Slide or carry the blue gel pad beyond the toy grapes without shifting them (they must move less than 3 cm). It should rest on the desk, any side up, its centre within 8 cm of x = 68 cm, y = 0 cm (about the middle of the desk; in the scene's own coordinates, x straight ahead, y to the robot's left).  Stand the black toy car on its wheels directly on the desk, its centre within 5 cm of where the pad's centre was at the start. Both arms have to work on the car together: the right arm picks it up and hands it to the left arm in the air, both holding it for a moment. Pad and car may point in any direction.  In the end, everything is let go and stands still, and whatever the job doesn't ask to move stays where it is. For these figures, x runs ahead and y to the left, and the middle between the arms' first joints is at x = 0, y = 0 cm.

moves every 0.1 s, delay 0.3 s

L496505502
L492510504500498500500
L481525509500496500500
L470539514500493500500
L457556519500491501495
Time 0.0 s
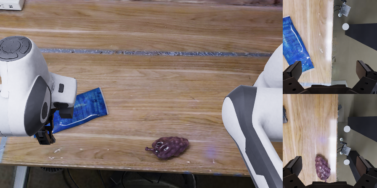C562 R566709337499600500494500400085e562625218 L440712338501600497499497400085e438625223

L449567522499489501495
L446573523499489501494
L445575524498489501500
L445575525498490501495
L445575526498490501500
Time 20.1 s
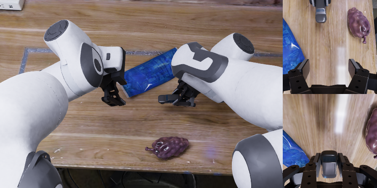C562 R518754379457590500499500400027e556625288 L483738375542591499497500400061e443619275

R466493492499504500490
R477494495499503500490
R488495499
R493495500
R496496501
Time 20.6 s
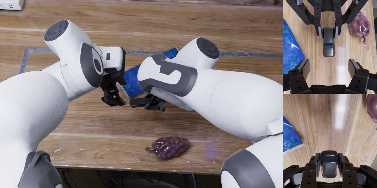C562 R501752375457590501498500400027e552625286 L483738375542591499497500400061e443619275

R496496501
R496496501
R496496501
R496496501
R497497500
R498498500
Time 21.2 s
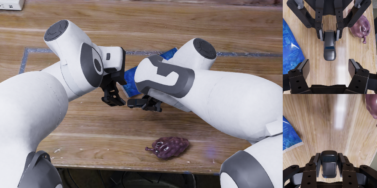C562 R499752375457590501497499400027e552625285 L483738375542591498497500400061e443619275

hold
hold
hold
hold
L501504500
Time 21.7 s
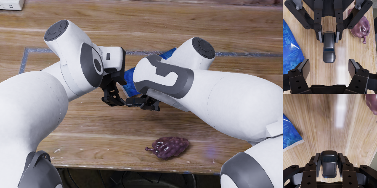C562 R498751375457590501495499400027e552625285 L483738375542591498497500400061e443619276

L502509500
L506520500
L510531501
L511533502
L510533504
L508526504503501500500
L506520505503501500500
L504513505504501500500
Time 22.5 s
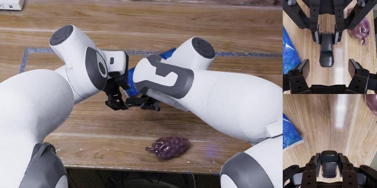C562 R498751375457590501496499400027e552625285 L486744374543590496498497400061e444621280

L502509506504501500500
L501505506505501500500
L501504506505501501500
L500503506504501501500
L500503505504501501500
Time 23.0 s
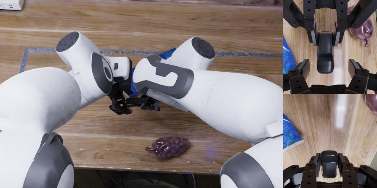C562 R498751375457590501496499400027e552625285 L488750374543590495498495400061e445622284

L500503505504501501460
L500503504503501501460
L500503502502501500460
L499502500501501500460
L499501500501500500460
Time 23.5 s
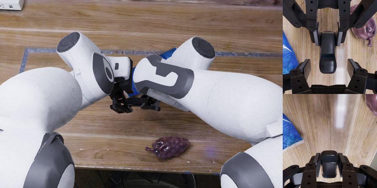C562 R498751375457590501496499400027e552625285 L488750375543590497497498400054e445622284

L498500499500500500469
L498500499500500500473
L498500499500500500473
L498500499500500500473
L498500499
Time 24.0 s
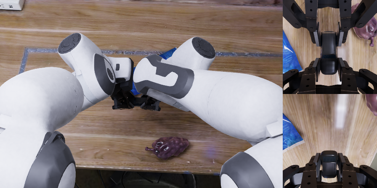C562 R499751375457590501496499400027e552625285 L489751375543590498496499400027e446622285

L498500499
L498500499
L498500499
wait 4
R500500500500500500536
R500500500500500500536
R500500500500500500536
R500499500500500500528
R500499500500500500519 L503498499
R500499500500500500511 L504498499
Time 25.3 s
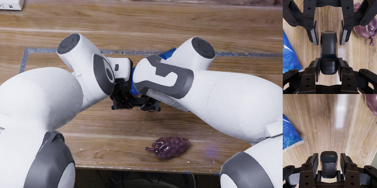C562 R498751375457590501496499400044e552625285 L488751375543590498496499400027e445622285

L504498499
L503498499
L503498499
L502498500
L501498500
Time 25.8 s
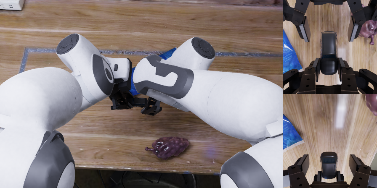C562 R498751375457590501496499400063e552625285 L488751375543590498496499400027e445622285

L501499500
hold
hold
R504498500 L493502500
R507496500 L486504501
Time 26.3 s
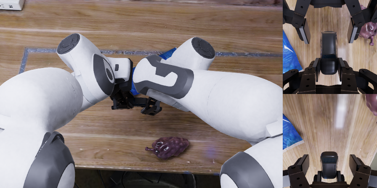C562 R498751375457590501496499400063e552625285 L488751375543590498496500400027e445622285

R518490499 L467509502
R527484498 L451515502
R539478496 L431521503
R546474494 L418526503
R548473492 L413529504
R545474490 L412531504498503499490
R537478490 L417532505498503499490
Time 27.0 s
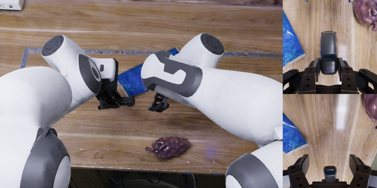C562 R507747377458591502494499400063e554623282 L471754377542591500499501400027e442623287

R530482489 L421533508498503498490
R521488490 L431537509499504498490
R514492491 L439542510499504498490
R508496492 L454549509498504498490
R505498493 L467554508498504497490
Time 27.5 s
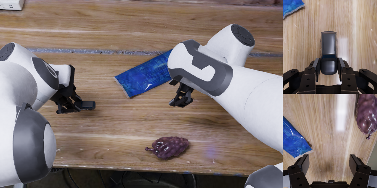C562 R521738376458591502493499400063e559620275 L439764378541591501500501400027e435626294

R503499493 L482548508499504497490
R503500493 L491541509500503497490
R503500494 L496529510501502498490
R503499494 L498520510
R502499495 L498513510
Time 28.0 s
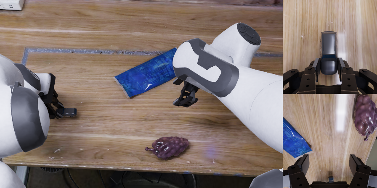C562 R523737376458591502494499400063e560620273 L426777378541591498498498400027e431633305

R502499497 L497509509
R501499498 L497508508
L497508507
L497508506
L497508505
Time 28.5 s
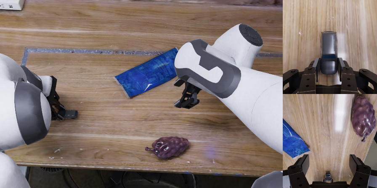C562 R524737374458591501496499400063e560620273 L426782379541591497497498400027e430636309

L497507504
L499504502
hold
hold
hold
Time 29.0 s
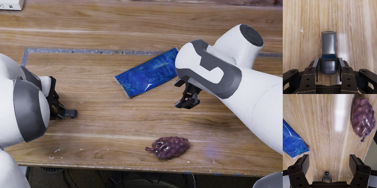C562 R524737374458591501496499400063e560620272 L425784380542591498496500400027e429637310

hold
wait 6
L500500499499500500536
L500499499499500500536
L498495499499500500536
L495489499499500500528
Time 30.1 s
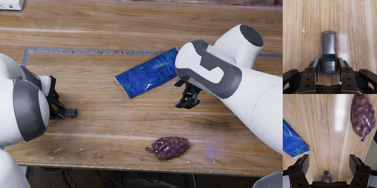C562 R524737374457590501496499400063e560620272 L426784381542591498496500400027e429638310

L489475500500500500519
L483461500500500500511
L478447500
L477437499
L480439498
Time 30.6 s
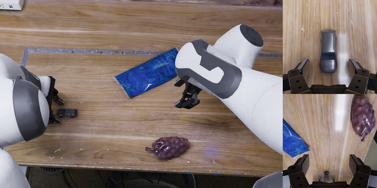C562 R524737374457590501496499400063e560620272 L424783381542591499496500400063e428637310

L483445496497499498500
L489459495497499498500
L493470494497499499500
L497480494497500499500
L500485494496500499500
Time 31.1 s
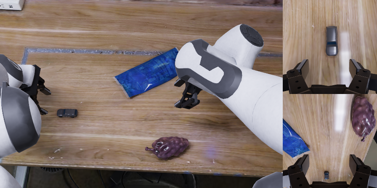C562 R524737374457590501496499400063e560620272 L416766382542591501496502400064e428631302

L501487494496500499500
L500488494496500499500
L500488495497500499500
L500487495497500499500
L499488496
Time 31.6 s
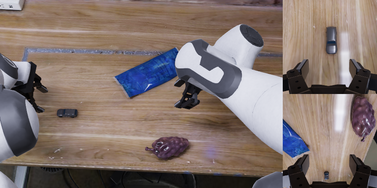C562 R524737374457590501496499400063e560620272 L415764382542591500496502400064e428630299

L499491498
L499495499
hold
hold
L501502500
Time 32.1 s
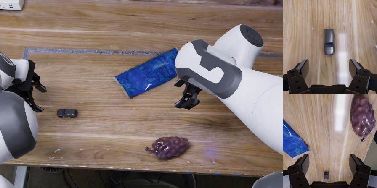C562 R524737374457590501496499400063e560620272 L415761381543590498496500400064e428629298

L500502500
L500502500
L500502500
L500502500
L500502500
L500502500
L500502500
L500502500
L500502500
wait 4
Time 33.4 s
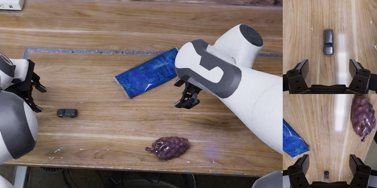C562 R524737374457590501496499400063e560620273 L415761381543590498496499400064e428629298

hold
hold
hold
hold
hold
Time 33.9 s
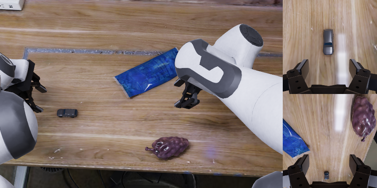C562 R524737374457590501496499400063e560620273 L415761380543590498496499400064e428629298

hold
hold
hold
hold
hold
